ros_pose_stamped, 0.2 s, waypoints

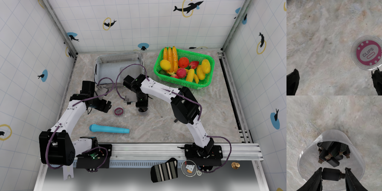R 254 28 79, 0 -1 -100, 100 -3 0, 28. L 255 264 98, 37 -17 -91, -41 -91 0, 92. Camera -176 -29 971, 48 5 -87, 2 -100 -5
right_pose: {position: {x: 0.2538, y: 0.0279, z: 0.0790}, orientation: {x: 0.716, y: 0.698, z: -0.004, w: 0.000}}
right_gripper: {position: 0.0281}
left_pose: {position: {x: 0.2555, y: 0.2640, z: 0.0984}, orientation: {x: 0.957, y: -0.203, z: 0.201, w: 0.044}}
left_gripper: {position: 0.0918}

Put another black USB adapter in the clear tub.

right_pose: {position: {x: 0.2524, y: 0.0308, z: 0.0589}, orientation: {x: 0.692, y: 0.722, z: -0.005, w: 0.002}}
right_gripper: {position: 0.0012}
left_pose: {position: {x: 0.2555, y: 0.2640, z: 0.0985}, orientation: {x: 0.957, y: -0.203, z: 0.201, w: 0.044}}
left_gripper: {position: 0.0920}
